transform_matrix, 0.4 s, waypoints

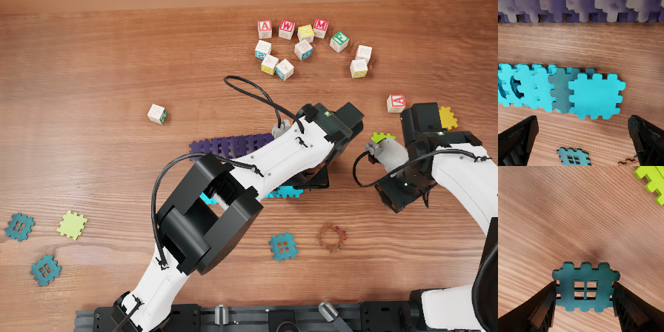R 244 -244 45, 0 0 -100, 54 -84 0, 52. L 271 -28 46, -3 19 -98, 6 -98 -19, 75. Camera 34 33 887, 31 2 -95, -2 -100 -3
right matrix: 0.839 0.545 -0.002 0.244 0.545 -0.839 0.002 -0.244 0.000 -0.003 -1.000 0.045; gripper: 0.052
left matrix: 0.998 0.062 -0.028 0.271 0.067 -0.980 0.187 -0.028 -0.016 -0.188 -0.982 0.046; gripper: 0.075

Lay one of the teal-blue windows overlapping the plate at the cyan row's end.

right matrix: 0.929 0.370 0.023 0.254 0.368 -0.927 0.078 -0.197 0.051 -0.064 -0.997 0.094; gripper: 0.048
left matrix: 0.997 0.074 -0.018 0.262 0.076 -0.981 0.178 0.028 -0.004 -0.179 -0.984 0.093; gripper: 0.076
